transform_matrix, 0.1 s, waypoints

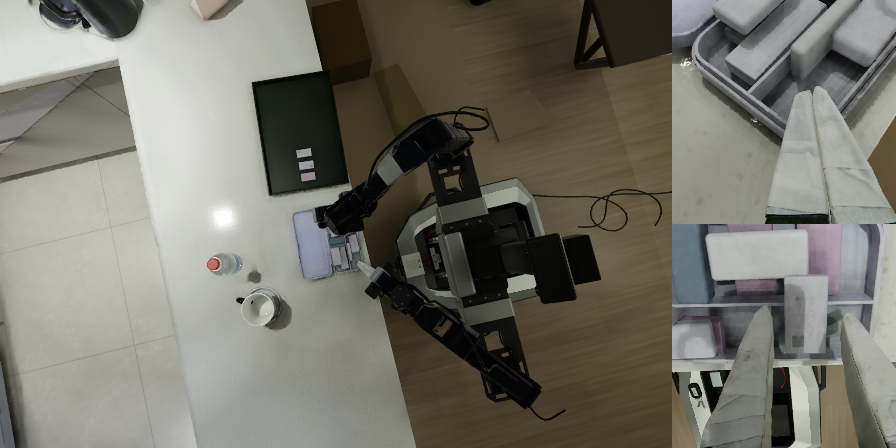R 340 -211 46, 26 -1 -97, -5 -100 0, 31. L 315 -58 21, 57 -72 -40, -79 -62 0, 0. Camera 389 -92 1234, -2 -9 -100, -97 23 0
right matrix: 0.965 -0.045 0.259 0.340 -0.045 -0.999 -0.009 -0.211 0.259 -0.003 -0.966 0.046; gripper: 0.031
left matrix: 0.244 -0.788 0.566 0.315 -0.316 -0.616 -0.721 -0.058 0.917 -0.003 -0.400 0.021; gripper: 0.000

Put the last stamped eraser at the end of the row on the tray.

right matrix: 0.968 -0.045 0.247 0.342 -0.045 -0.999 -0.006 -0.212 0.247 -0.005 -0.969 0.038
left matrix: 0.258 -0.790 0.556 0.312 -0.336 -0.613 -0.715 -0.055 0.906 -0.003 -0.424 0.013
